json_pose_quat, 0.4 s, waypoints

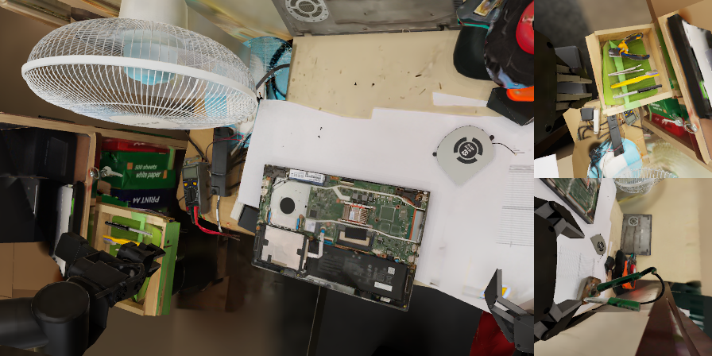R 247 -223 104, 94 17 -29, 19 -98 2, 107. L 71 463 79, 0 23 -97, 97 -22 -6, 21. Camera 325 -144 855, -5 44 -90, 18 -88 -44
{"right": {"position": [0.247, -0.223, 0.104], "rotation": [0.048, -0.799, -0.083, -0.594], "gripper": 0.107}, "left": {"position": [0.071, 0.463, 0.079], "rotation": [0.093, -0.778, -0.617, -0.072], "gripper": 0.021}}

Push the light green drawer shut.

{"left": {"position": [0.059, 0.435, 0.032], "rotation": [0.089, -0.807, -0.581, -0.056], "gripper": 0.022}}
